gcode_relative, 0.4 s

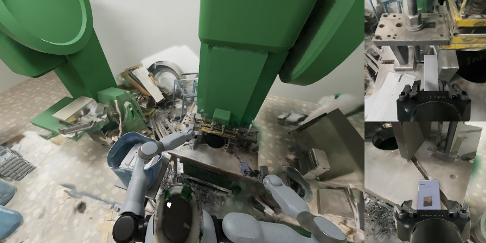R 443 -544 66, 61 6 -79, 9 -100 0, 84. L 741 -90 136, 54 -20 -82, -34 -94 0, 45. Camera -69 -19 1238, 67 2 -74, 1 -100 -2

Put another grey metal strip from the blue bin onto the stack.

T1 G91 G1 X0.0 Y0.0 Z0.0 A0.0 B0.0 C0.0 S85.2
T2 G91 G1 X-6.7 Y8.5 Z20.9 A0.1 B0.0 C-0.1 S44.4
